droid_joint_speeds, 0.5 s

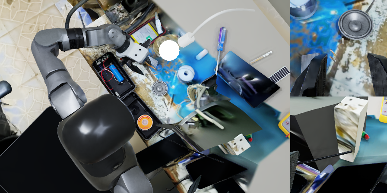R joints 24 -19 -68 -37 30 43 74, 162 -275 181, 88 37 -29, 38 -93 -5, 82. L joints -21 75 -29 -12 -39 15 -49, 242 124 74, 20 -72 -66, -96 -28 2, 36. Camera 67 -94 1208, 10 13 -99, 78 -62 0

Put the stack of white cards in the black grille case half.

[0.00, 0.00, 0.00, 0.00, 0.00, 0.00, 0.00, 0.00, -0.05, -0.09, 0.02, 0.37, 0.00, -0.18, -0.16, 0.56]
